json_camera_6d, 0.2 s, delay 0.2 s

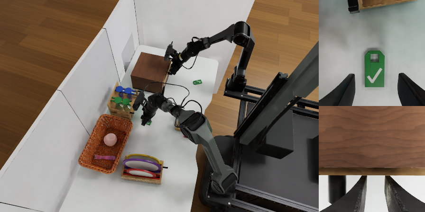R 76 -228 1314, -40 37 84, 28 -82 50, 18. L -72 61 1187, -23 42 88, 39 -79 48, 48. Camera 1107, 0 -52 -85
{"right": {"position": [0.076, -0.228, 1.314], "rotation": [-0.873, -0.433, -0.225, 0.279, -0.822, 0.497], "gripper": 0.018}, "left": {"position": [-0.072, 0.061, 1.187], "rotation": [-0.893, -0.450, -0.023, 0.385, -0.789, 0.479], "gripper": 0.048}}

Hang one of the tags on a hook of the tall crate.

{"right": {"position": [0.102, -0.227, 1.299], "rotation": [-0.864, -0.442, -0.241, 0.280, -0.819, 0.501], "gripper": 0.017}, "left": {"position": [-0.079, 0.069, 1.202], "rotation": [-0.893, -0.450, -0.026, 0.384, -0.789, 0.479], "gripper": 0.048}}
